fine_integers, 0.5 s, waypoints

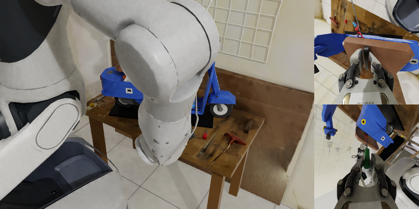R 258 -220 208, 62 76 -21, -71 42 -57, 17. L 380 -16 232, -4 -42 -91, -66 69 -29, 14. Camera -219 -780 684, 54 64 -55, 76 -65 0
25788,-21965,20780,-12265,12967,1877,1660,37958,-1609,23235,10117,-27143,5770,1393

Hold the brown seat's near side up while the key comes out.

23918,-23567,22736,-12410,13198,1801,284,37955,-1612,23229,10123,-27132,5774,0
